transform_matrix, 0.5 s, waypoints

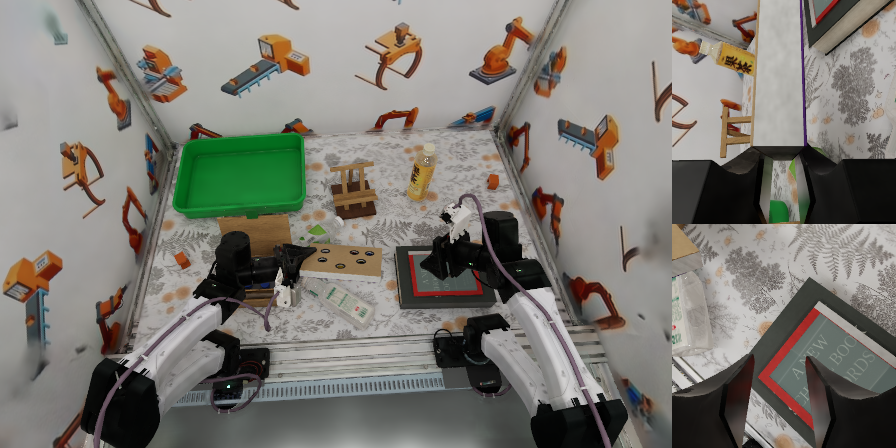R 186 -201 154, 56 60 -57, 59 -77 -23, 42. L 205 83 170, 18 -97 -18, -56 5 -83, 17. Camera -193 27 950, 52 -1 -85, -5 -100 -2
right matrix: 0.575 0.593 0.564 0.186 0.207 -0.772 0.601 -0.201 0.792 -0.229 -0.566 0.154; gripper: 0.042
left matrix: -0.811 -0.555 0.183 0.205 -0.253 0.052 -0.966 0.083 0.527 -0.830 -0.182 0.170; gripper: 0.017

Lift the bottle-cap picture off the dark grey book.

right matrix: -0.153 0.856 0.494 0.181 0.413 -0.399 0.819 -0.161 0.898 0.329 -0.292 0.187
left matrix: -0.874 -0.447 0.191 0.206 -0.234 0.041 -0.971 0.087 0.427 -0.894 -0.140 0.190; gripper: 0.000
